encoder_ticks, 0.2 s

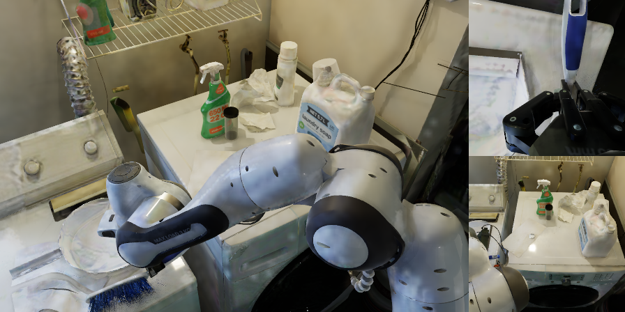R joints 20 23 23 -108 -8 128 -64, 458 414 44, -6 0 -100, -94 -35 6, 11. Camera -90 392 925, 68 -25 -69, -35 -94 0
2280,2308,2307,818,1955,3506,1315,11

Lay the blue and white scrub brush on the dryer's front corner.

2294,2308,2295,797,1925,3556,1346,0
